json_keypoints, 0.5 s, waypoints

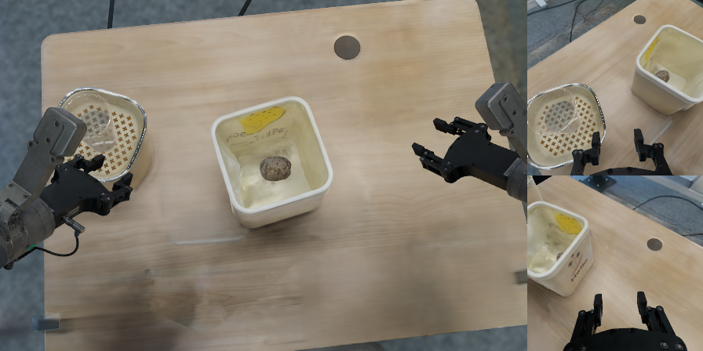R 441 -240 209, 61 54 -58, 67 -75 1, 41. L 436 209 225, 53 -49 -69, -63 -77 5, 41. Camera 168 29 1074, 27 -3 -96, -11 -99 0
{"right": {"points": [368.2, -304.4, 278.8, 420.8, -216.8, 208.7, 461.7, -262.6, 209.1]}, "left": {"points": [371.9, 267.0, 308.3, 416.6, 184.9, 227.0, 455.5, 232.3, 223.6]}}

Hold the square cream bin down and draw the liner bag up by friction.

{"right": {"points": [377.3, -274.5, 271.8, 411.2, -179.4, 202.2, 452.9, -207.4, 202.4]}, "left": {"points": [380.4, 213.8, 302.7, 398.9, 126.3, 217.9, 443.5, 160.4, 211.3]}}
